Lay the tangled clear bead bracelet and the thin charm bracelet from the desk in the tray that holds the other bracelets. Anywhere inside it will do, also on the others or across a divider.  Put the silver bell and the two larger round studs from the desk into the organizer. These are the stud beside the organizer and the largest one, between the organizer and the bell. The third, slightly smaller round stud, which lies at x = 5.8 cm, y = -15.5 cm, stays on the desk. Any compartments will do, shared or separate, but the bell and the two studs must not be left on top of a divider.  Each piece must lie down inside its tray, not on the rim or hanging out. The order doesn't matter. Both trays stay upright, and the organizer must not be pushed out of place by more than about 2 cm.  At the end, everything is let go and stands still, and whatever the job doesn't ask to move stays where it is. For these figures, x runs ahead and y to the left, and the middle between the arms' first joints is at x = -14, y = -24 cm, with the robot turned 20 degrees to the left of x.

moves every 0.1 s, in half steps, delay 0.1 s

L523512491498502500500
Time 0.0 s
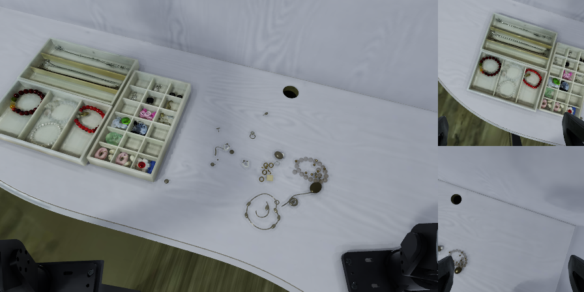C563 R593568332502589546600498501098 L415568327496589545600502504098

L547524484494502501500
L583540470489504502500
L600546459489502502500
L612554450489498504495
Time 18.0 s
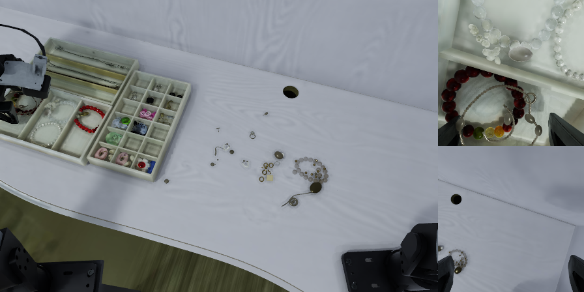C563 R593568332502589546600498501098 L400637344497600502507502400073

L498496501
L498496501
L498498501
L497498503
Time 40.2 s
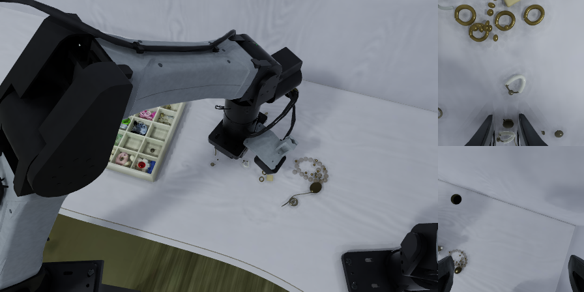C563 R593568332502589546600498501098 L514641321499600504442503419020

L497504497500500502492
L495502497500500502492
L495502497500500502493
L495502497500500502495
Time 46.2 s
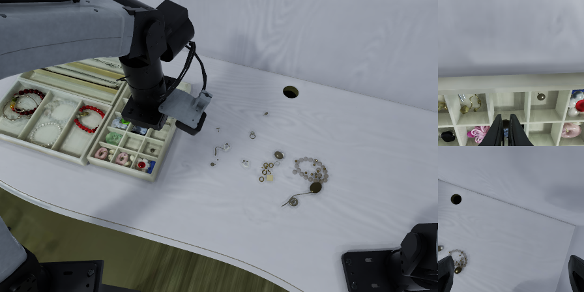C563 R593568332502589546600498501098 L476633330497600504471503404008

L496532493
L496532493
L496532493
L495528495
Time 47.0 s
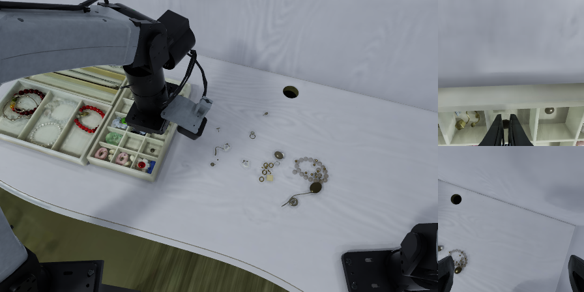C563 R593568332502589546600498501098 L476637330498600505471504404008

L494514490
L494512492
L497508495
L499504498
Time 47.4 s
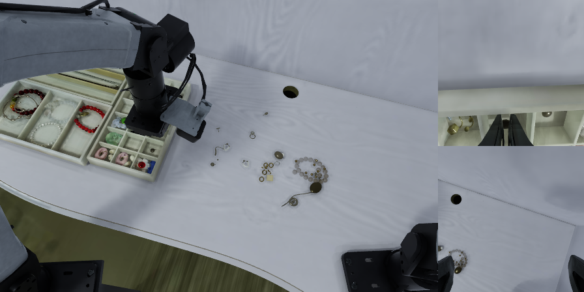C563 R593568332502589546600498501098 L475638329497600503471502404008

hold
hold
L500500500500500500514
L500500500500500500507
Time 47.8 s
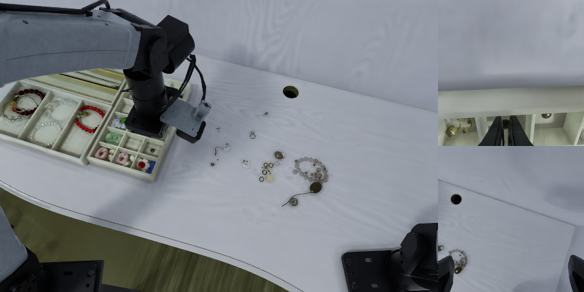C563 R593568332502589546600498501098 L475639329497600503471502404010

hold
hold
hold
hold
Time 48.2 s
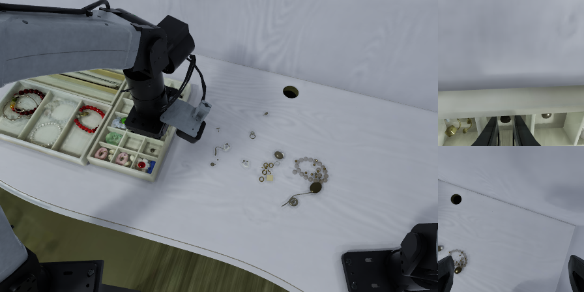C563 R593568332502589546600498501098 L475639329497600503471502404015

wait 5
L500482500
L500464500
L500444500500496500500
L501426502500494498500
L525412498503480497500
L547404490503464497500
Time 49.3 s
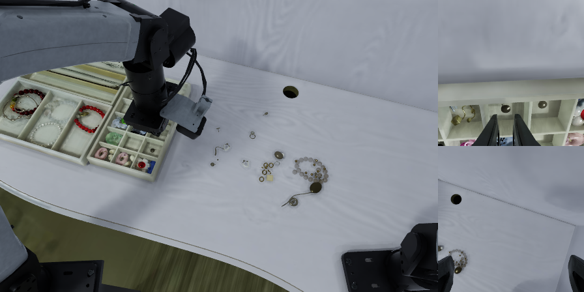C563 R593568332502589546600498501098 L475633330496600502473501404015

L593420479503446497508
L629444466501436496508
L645474458497426497508
L645496458492418498500
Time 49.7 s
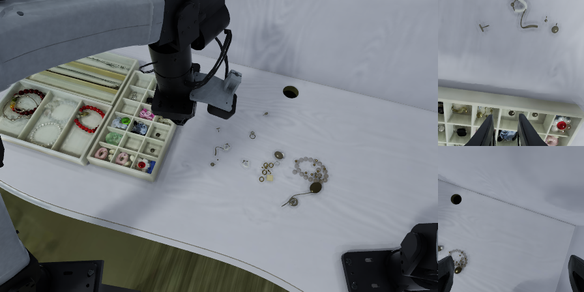C563 R593568332502589546600498501098 L494623328498600506496506400023

L644498462492412498507
L646490464495410497505
L642490465497412497500
L634494461495414497500
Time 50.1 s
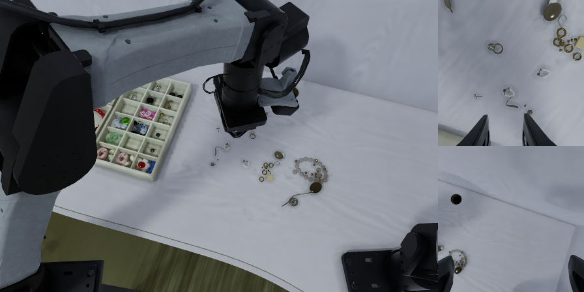C563 R593568332502589546600498501098 L520625324498600504533505406030

L605514465494422499500
L579532467494430499500
L539542472493444503500
L523542483495454503500
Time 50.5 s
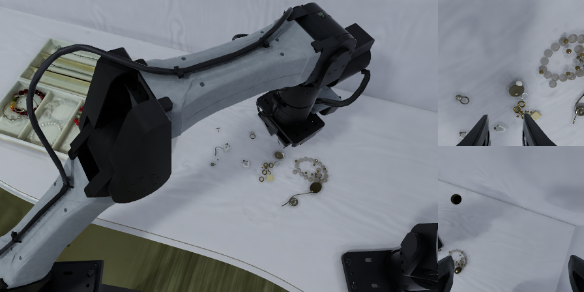C563 R593568332502589546600498501098 L535629320498600503558504419030

L510522492498468501500
L511506496499480498500
L511496498501490496500
L513494499501494496500
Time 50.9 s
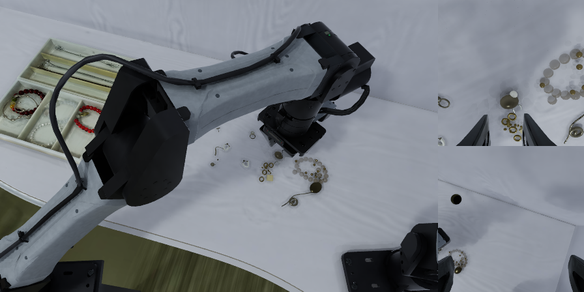C563 R593568332502589546600498501098 L535634318495600501570504429030

L513494499
L513494499
L509494498
L505496497
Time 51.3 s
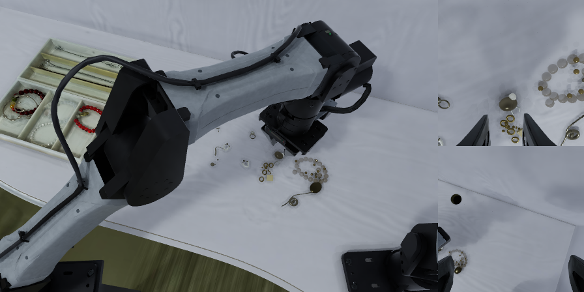C563 R593568332502589546600498501098 L536633319497600501571503430030

hold
hold
hold
hold
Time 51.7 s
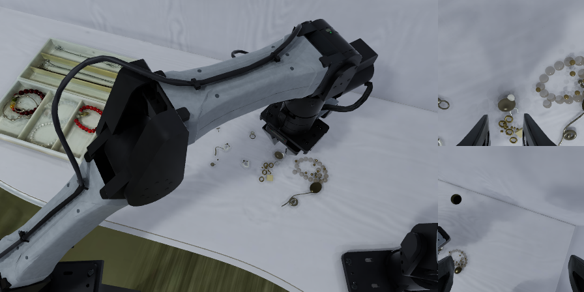C563 R593568332502589546600498501098 L537633319497600501572503430030

hold
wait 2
L499512498
L499522498500500502500
L499530498
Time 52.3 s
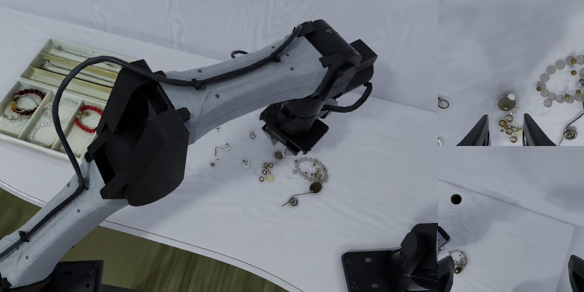C563 R593568332502589546600498501098 L536634319496600501572503430030

L502526500500500502500
L502528500
L502528500
L502526500500500502500
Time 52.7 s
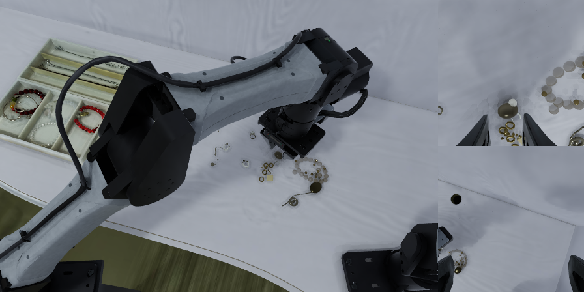C563 R593568332502589546600498501098 L536637318495600500572503430030

L502526500
L502520500
L504512501
L506504501
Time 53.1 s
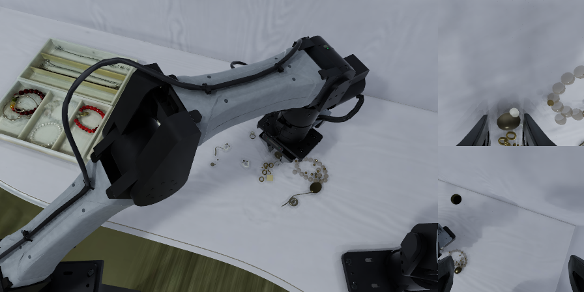C563 R593568332502589546600498501098 L535640318493600499572504430030

L504504501
L504504501
L504504501
L502504500
hold
